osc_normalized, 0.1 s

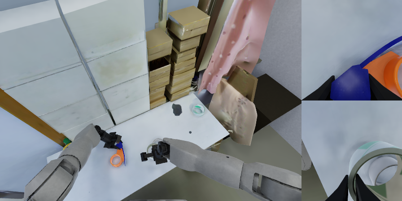R 387 22 106, 2 19 -98, 97 22 6, 10. L 478 258 46, -17 -62 -76, -97 25 1, 43. Base. Camera 160 62 1031, 57 -1 -82, 0 -100 1

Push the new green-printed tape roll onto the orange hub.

[-0.005, 0.088, 0.008, 0.003, -0.020, -0.002, 1.00, 0.000, 0.000, 0.000, 0.000, 0.000, 0.000, 0.22, 0.000, 0.000, 0.000]
